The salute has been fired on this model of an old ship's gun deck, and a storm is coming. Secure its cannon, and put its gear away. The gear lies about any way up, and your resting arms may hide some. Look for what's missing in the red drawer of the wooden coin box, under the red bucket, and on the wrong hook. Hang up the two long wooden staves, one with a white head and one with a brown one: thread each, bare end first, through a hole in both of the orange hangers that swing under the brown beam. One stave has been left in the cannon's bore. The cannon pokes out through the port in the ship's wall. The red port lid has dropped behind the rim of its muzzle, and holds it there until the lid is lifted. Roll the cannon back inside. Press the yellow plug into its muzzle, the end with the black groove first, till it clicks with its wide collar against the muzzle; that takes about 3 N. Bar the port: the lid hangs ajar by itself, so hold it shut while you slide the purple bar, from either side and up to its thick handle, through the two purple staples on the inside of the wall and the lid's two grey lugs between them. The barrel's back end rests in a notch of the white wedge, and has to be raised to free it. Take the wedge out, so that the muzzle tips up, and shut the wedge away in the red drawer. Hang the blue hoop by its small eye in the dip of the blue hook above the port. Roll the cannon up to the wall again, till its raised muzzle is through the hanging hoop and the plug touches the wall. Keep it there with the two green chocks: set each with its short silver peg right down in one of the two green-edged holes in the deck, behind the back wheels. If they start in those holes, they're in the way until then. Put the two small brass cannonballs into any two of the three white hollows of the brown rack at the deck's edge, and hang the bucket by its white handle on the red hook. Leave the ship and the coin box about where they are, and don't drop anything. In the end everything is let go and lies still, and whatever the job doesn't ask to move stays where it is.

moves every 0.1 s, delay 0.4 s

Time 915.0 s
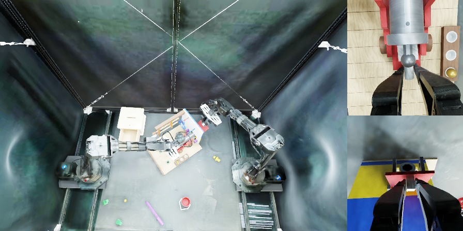C564 R549782374480597483557498418012 L503805340530593520558499419014

R496493498
R498496499
R499498499
hold
hold
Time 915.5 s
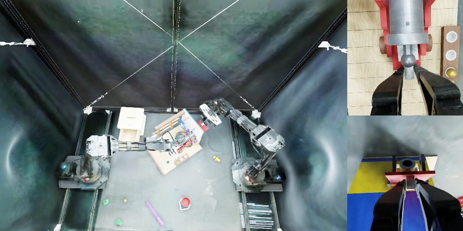C564 R548780373480597484558499418012 L503805340530593520558499419014

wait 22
L493500495
L486501492
L479501487
L476501485
L471501482
